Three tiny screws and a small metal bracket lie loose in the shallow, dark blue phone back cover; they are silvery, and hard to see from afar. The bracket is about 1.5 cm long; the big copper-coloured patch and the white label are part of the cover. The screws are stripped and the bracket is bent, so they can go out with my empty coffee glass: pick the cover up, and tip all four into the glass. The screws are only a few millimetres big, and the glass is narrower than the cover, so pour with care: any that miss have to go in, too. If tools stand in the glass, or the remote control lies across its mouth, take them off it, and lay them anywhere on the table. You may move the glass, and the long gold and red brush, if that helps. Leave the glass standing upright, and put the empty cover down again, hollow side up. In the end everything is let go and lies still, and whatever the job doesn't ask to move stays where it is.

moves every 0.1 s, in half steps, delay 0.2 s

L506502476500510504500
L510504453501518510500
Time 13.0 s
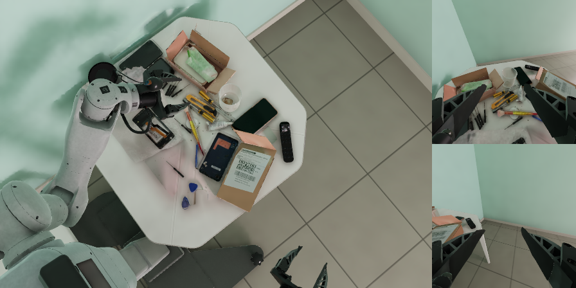C579 R564753221557528577580498441082e450744150 L474750338576557530539497408082e389745255

L515514422503528515500
L521524400502536517500e466494504
L524540385502540522486e466494504
L526550382502542522486
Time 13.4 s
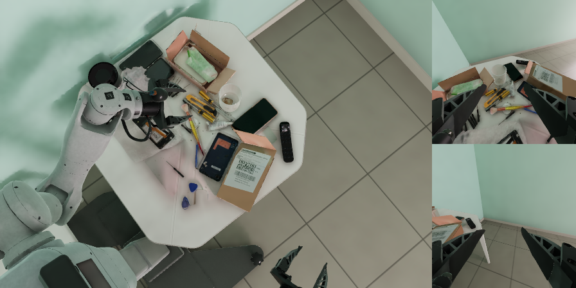C579 R564753221557528577580498441082e450744150 L477753323575564516520500402082e384744257

L524564381502542522475
L521572386502542522481
L519586394502542522471
L518594405502542522480
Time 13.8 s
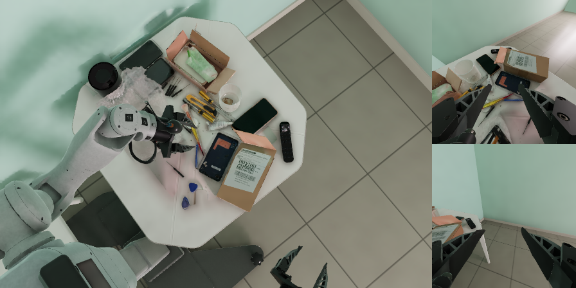C579 R564753221557528577580498441082e450744150 L483764299567575496490503401052e380743259

L515590426501538519479
L511582447502534517488e511494538
L506562469502524513494e509492537
L504544484502516508500
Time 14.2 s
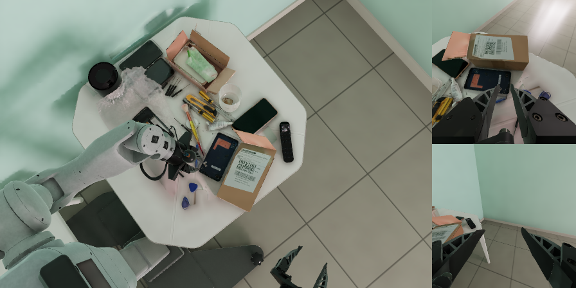C579 R564753221557528577580498441082e450744150 L486783283552583480463501407022e380742263

L503520495501508503500
L501506498
hold
hold
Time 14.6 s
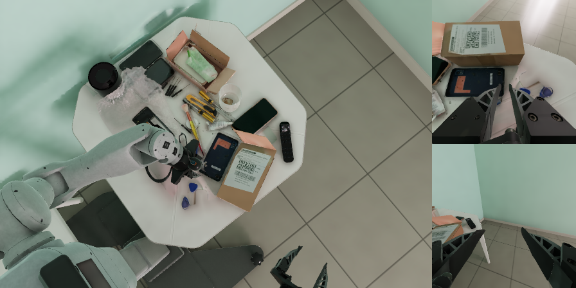C579 R564753221557528577580498441082e450744150 L486788281548585477456500410022e382742267

L502504501
L505508498
L506508497
L506504497
L506506497
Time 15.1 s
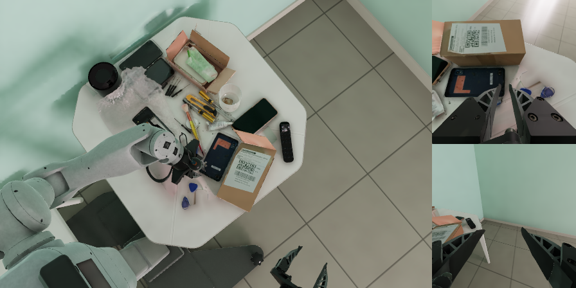C579 R564753221557528577580498441082e450744150 L487790281548585477456500410022e382742267

L507508495e501496510
L507508495e500496512
L503506499
L505506498
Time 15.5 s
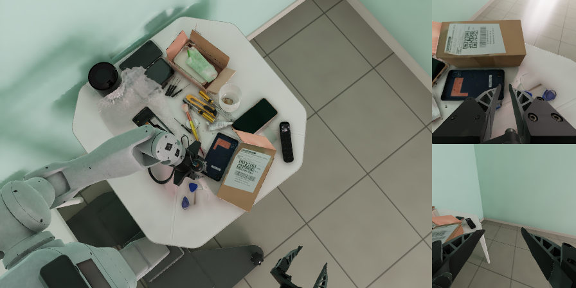C579 R564753221557528577580498441082e450744150 L488791280548585477456500410022e383742267

L506508497
L507508495
L506506497
L506506497
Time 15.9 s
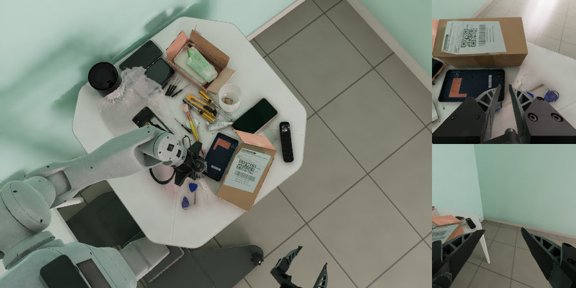C579 R564753221557528577580498441082e450744150 L489792280548585477456500410022e383742267

L507508495
L507508495
L506506497
L506506497
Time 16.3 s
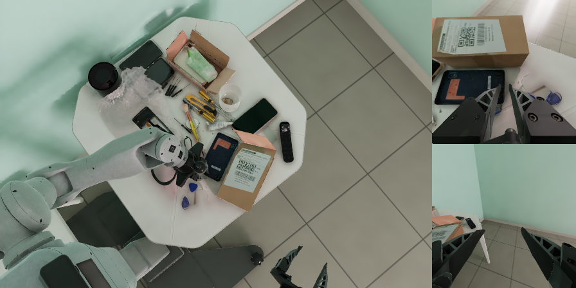C579 R564753221557528577580498441082e450744150 L490794279548585477456500410022e384742267

L506508497
L507510495
L506506497
L504506497
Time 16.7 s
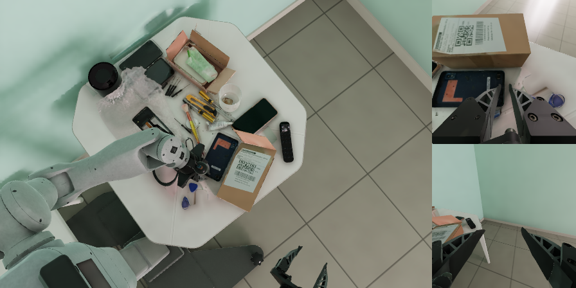C579 R564753221557528577580498441082e450744150 L491796279548585477457500410022e385743266

L503508499
L501512498
L502508496
L502510496
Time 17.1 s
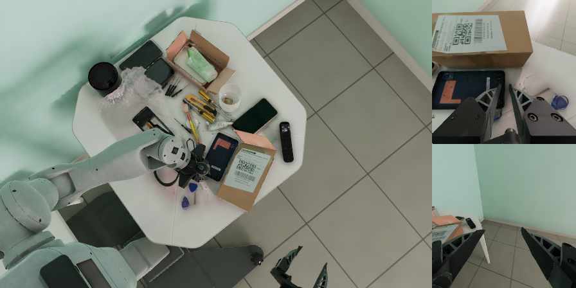C579 R564753221557528577580498441082e450744150 L491797279548585477456500410022e385743266

L501512498
L499510497
L500508496
L500508496
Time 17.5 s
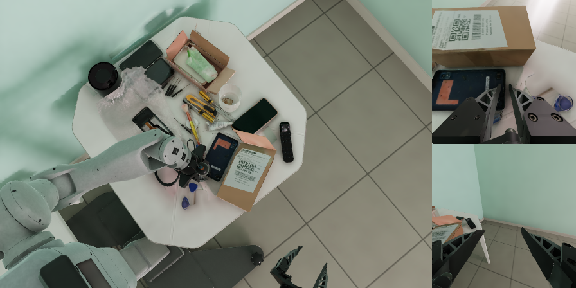C579 R564753221557528577580498441082e450744150 L491799279548585477456500410022e386743265

L500508496
L499508497
L500500500
hold
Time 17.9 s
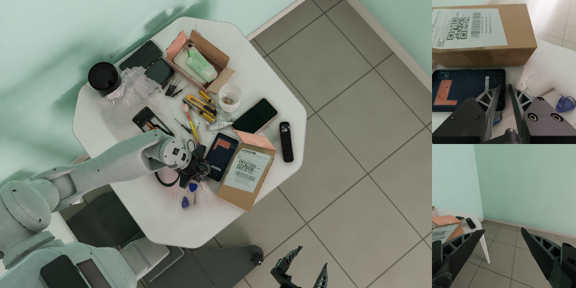C579 R564753221557528577580498441082e450744150 L492800279549584477456501410022e386743265

hold
hold
L500500500501500498478
L500500500501500498478
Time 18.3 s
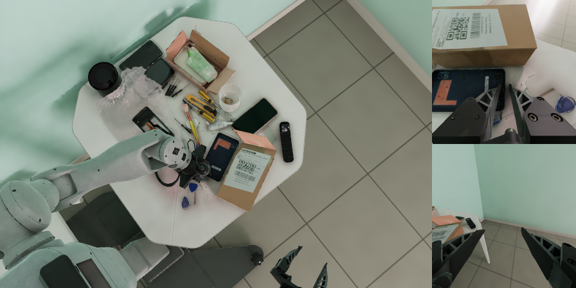C579 R564753221557528577580498441082e450744150 L491800279548584477456500410021e386743265

L500496500500500500492
L500492500
L502480501
L502470501
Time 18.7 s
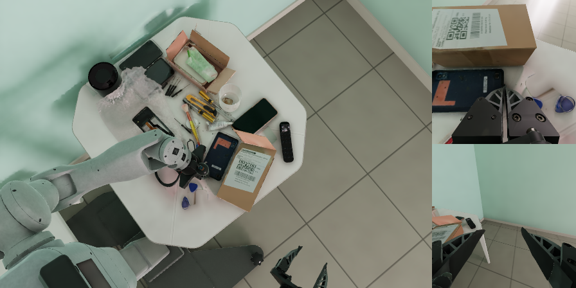C579 R564753221557528577580498441082e450744150 L491799279548585477456500410001e386743265

L504456502
L504446502
L504464502
L504488502
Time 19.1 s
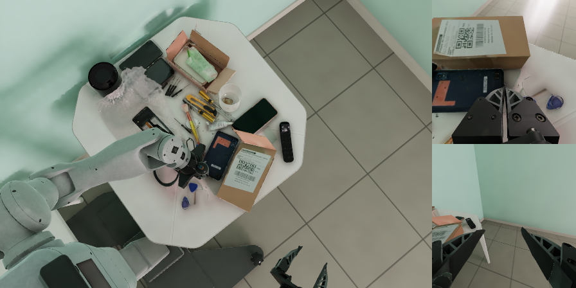C579 R564753221557528577580498441082e450744150 L491793278548585477457500410001e385742267

hold
hold
L490488501
L478478502
L458460514500502500500
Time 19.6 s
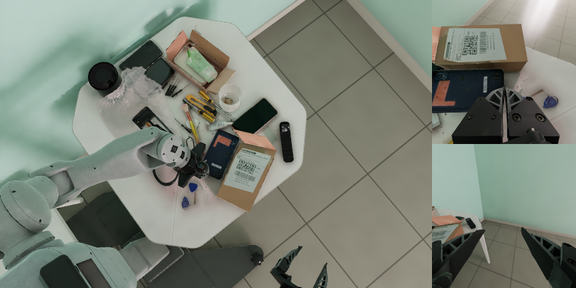C579 R564753221557528577580498441082e450744150 L491789279548584477456500410001e384742268

L445446522
L445432550502508505500
L446428566501514510500e471444598
L465428597505514507500e489432612
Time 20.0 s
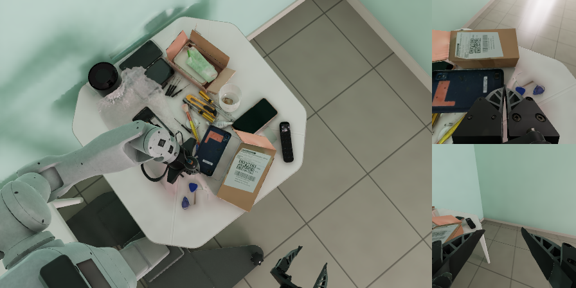C579 R564753221557528577580498441082e450744150 L481779282545585473453497412001e378737275

L471440612506516510500
L480454617504516509500
L484462621502514508500
L484476605502510508500
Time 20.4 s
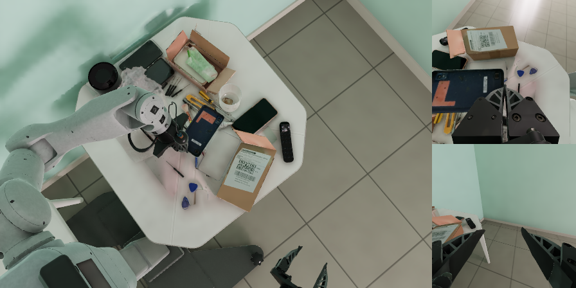C579 R564753221557528577580498441082e450744150 L474769298537588469444495417001e377727291

L483486591505508507500
L487494557503506504500
L489496537502504501500
L496498516e497478514
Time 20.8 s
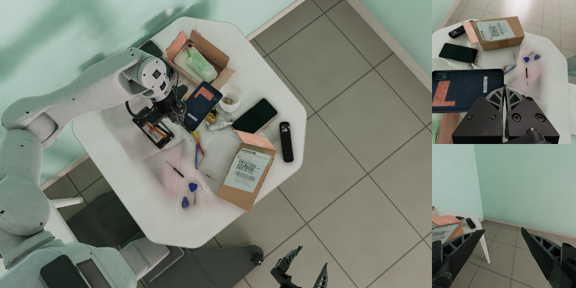C579 R564753221557528577580498441082e450744150 L471765317530590467438492422001e380714304

L499498506e497484510
hold
hold
hold
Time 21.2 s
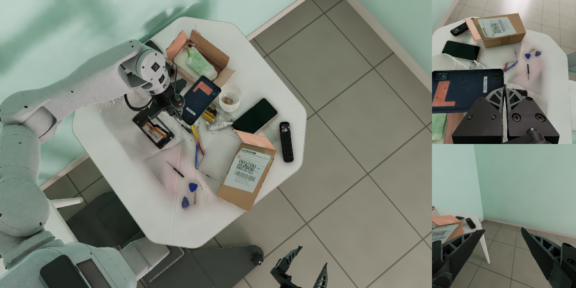C579 R564753221557528577580498441082e450744150 L470765320529590467437492423001e381710307

hold
L498498512500510504500
L494496524501520510500
L497490535503522511500
L499486540505524512500
L502484542507522513500
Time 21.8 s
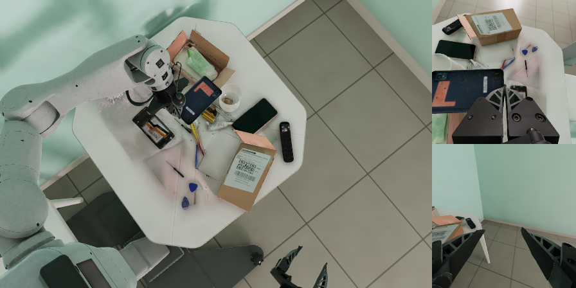C579 R564753221557528577580498441082e450744150 L468765323519591464428488431001e386704311

L505484541508522511500
L508484536506522510500
L508486532506522510500
L507484533508522511500
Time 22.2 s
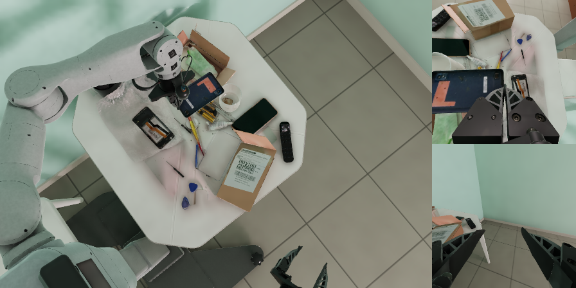C579 R564753221557528577580498441082e450744150 L467764330505593464419483444001e396691316

L505484532508522511500
L505484532508522511500
L505486532509520512500
L506486531510520510500
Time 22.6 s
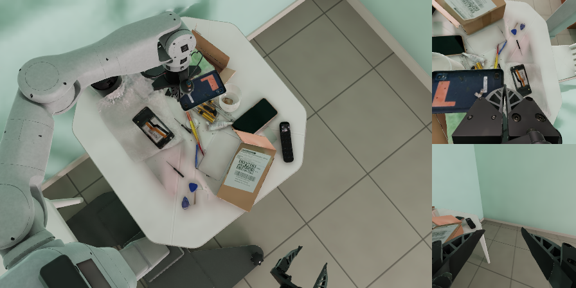C579 R564753221557528577580498441082e450744150 L467762336492594468412478457001e407681317

L508486527509522509500
L506490526508520511500
L508490527509520512500
L509490525512520511500
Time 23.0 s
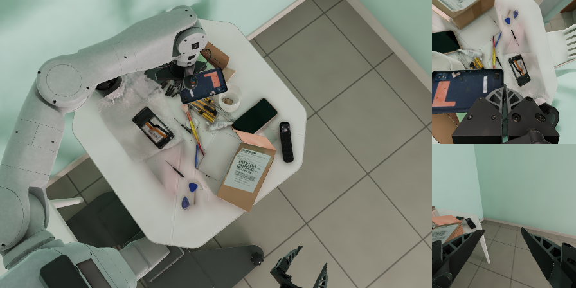C579 R564753221557528577580498441082e450744150 L468760341481595474409474469001e419675314

L510488524513520509500
L510490519509518509500
L511490517509518509500
L510488524512520511500
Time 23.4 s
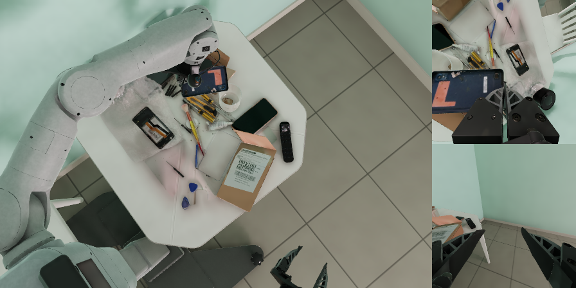C579 R564753221557528577580498441082e450744150 L469759346472595483407469479001e429672309

L512490520510520510500
L513488523514524512500
L515488522514526512500
L522486523517530514500
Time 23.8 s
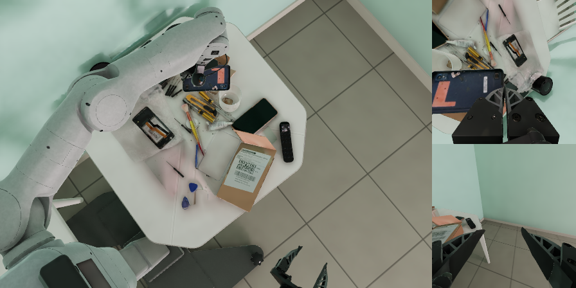C579 R564753221557528577580498441082e450744150 L471756351464593496407464491001e438673304

L525484525520536518500
L535480519522540519500
L539480517522540519500
L541476509523540520500
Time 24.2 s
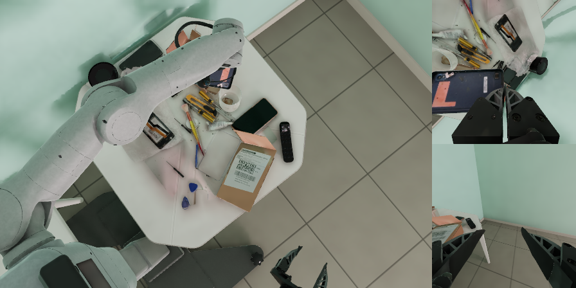C579 R564753221557528577580498441082e450744150 L476752357455587519412453507001e445673298

L541476504526540519500
L539474496529540518500e530444457
L534474491533536515500e531442451
L527470488535534515500
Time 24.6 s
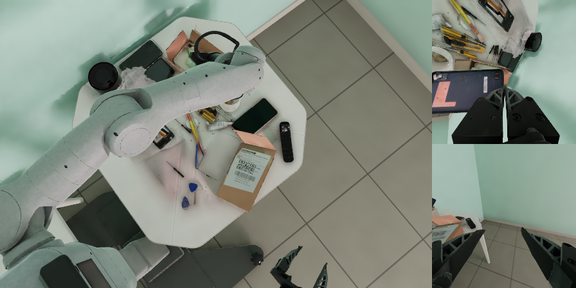C579 R564753221557528577580498441082e450744150 L483749358454577544421441520001e450669292

L525478479533532511500
L517484473531528506500
L510488469533524502500
L504490468534522500500
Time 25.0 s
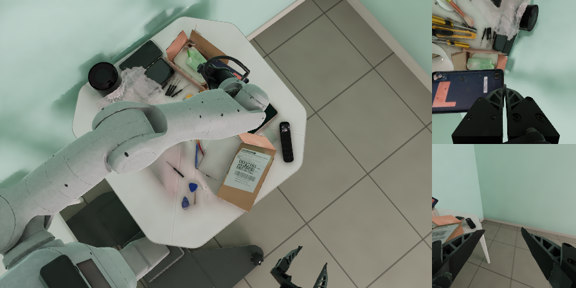C579 R564753221557528577580498441082e450744150 L488744355463557573431430520001e456659282

L502496467532522499500
L498500467530520498500
L496502466530518498499
L494504469530516498499
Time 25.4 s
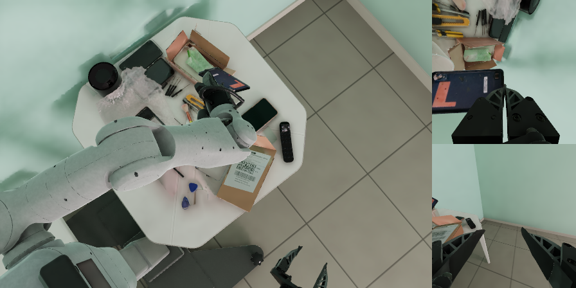C579 R564753221557528577580498441082e450744150 L489743350476538589432428512001e459656274

L494510469529514497499e513530484
L491514470524512497499e512534491
L488522471520510497499
L489516474523510496499
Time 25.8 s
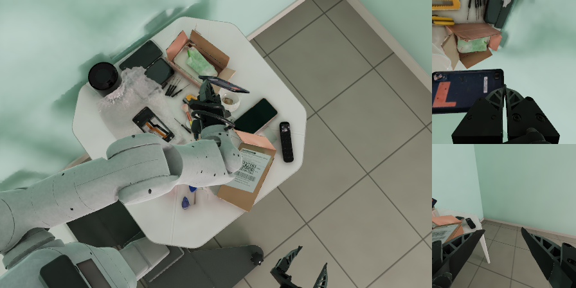C579 R564753221557528577580498441082e450744150 L487743344486518597430429503001e463661268

L489516474521510495499
L489518474521508495499
L491518475523506496499
L495518477518506496499
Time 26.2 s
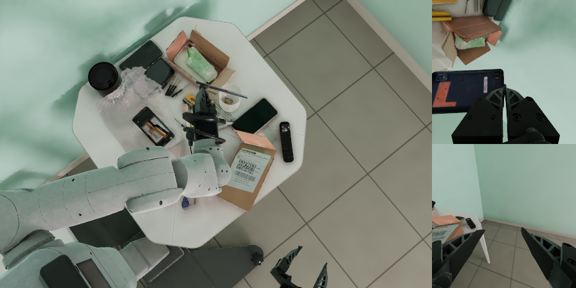C579 R564753221557528577580498441082e450744150 L485744340492502600426433495001e465669264

L495518479514506496499
L498510487507504499499
L501508494
hold
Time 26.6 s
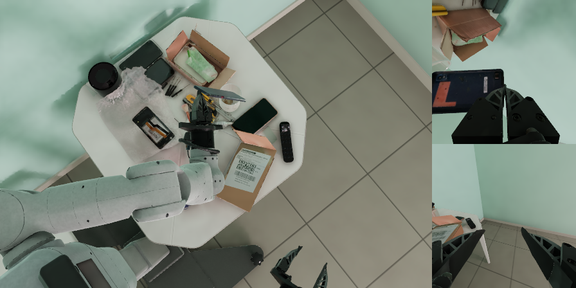C579 R564753221557528577580498441082e450744150 L484746337494492600424436490001e466676261

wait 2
L494498499493494492499
L488492500485488485499
L482486499477482476499
L476484498472478469499
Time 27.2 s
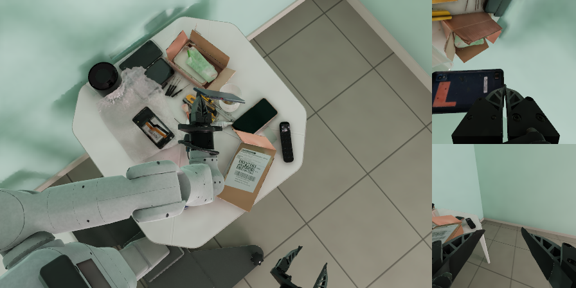C579 R564753221557528577580498441082e450744150 L483747336491497600422438491001e465673262

L476486494469474465499
L474490488467472464499
L475498479465472463499
L474504477465472463499
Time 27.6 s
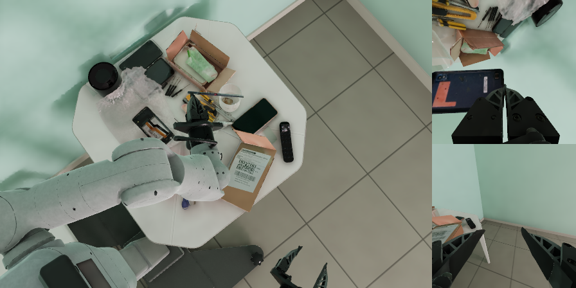C579 R564753221557528577580498441082e450744150 L477746334476523594411456488001e461659271

L477512471465472463499e454442548
L478518465465472463499e449450547
L485518460467474464499
L484524457465474463499
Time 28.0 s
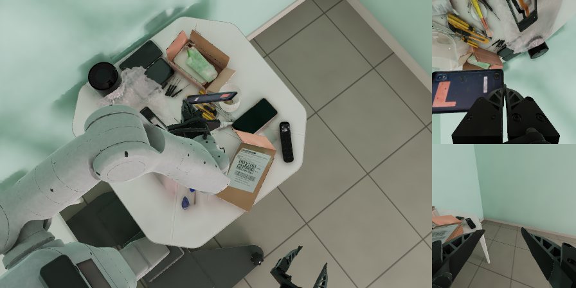C579 R564753221557528577580498441082e450744150 L472749328468553579405476478001e451648283

L486530451463472464499
L488534448463472464499
L493536446465472465499
L491542441464472467499
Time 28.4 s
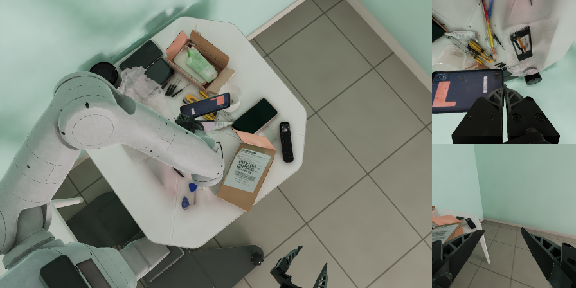C579 R564753221557528577580498441082e450744150 L470755318473578557407494464001e437646297

L497544439465472465499
L498546437462472466499e414554558
L503546436462472466499e415562547
L507544438464472467499
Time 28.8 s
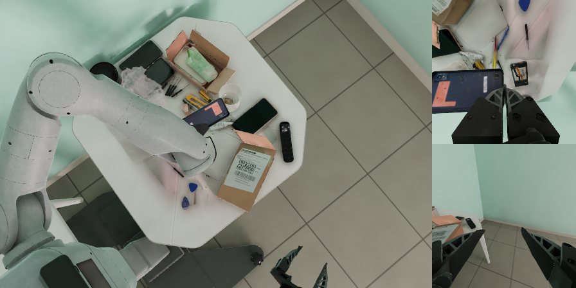C579 R564753221557528577580498441082e450744150 L470763308485593534414505449001e422653309

L509546437464472467499
L513548439464472467499
L516548441461472467499
L517548443463472468499e439556503
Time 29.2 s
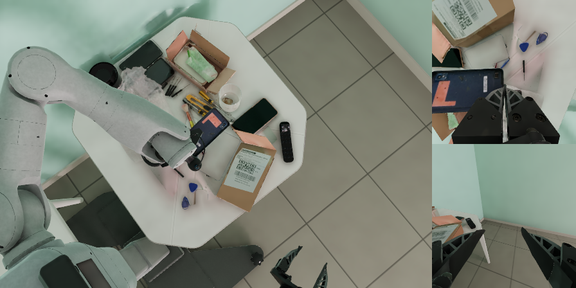C579 R564753221557528577580498441082e450744150 L475772294510599505430511430001e404669317

L522546448464472469499e451548498
L524544452464472469499
L528548461468474471499
L529552468472478476499
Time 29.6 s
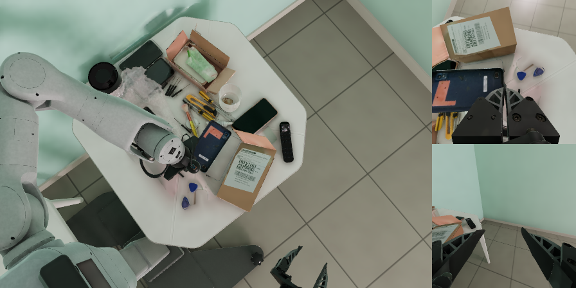C579 R564753221557528577580498441082e450744150 L481779284533593486445507417001e394680318

L527556480485488490499
L524560490
L529546493
L526538498
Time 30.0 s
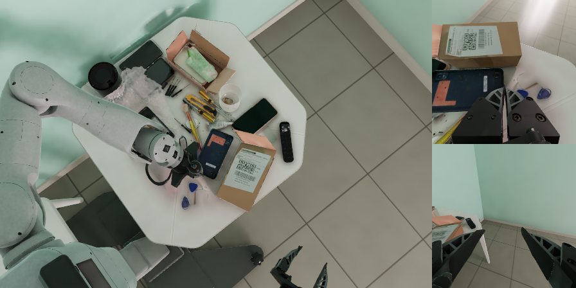C579 R564753221557528577580498441082e450744150 L487790279548585477456501410001e393689317

L516528500
L506522497e503520495
L499516497e497518496
L497514496
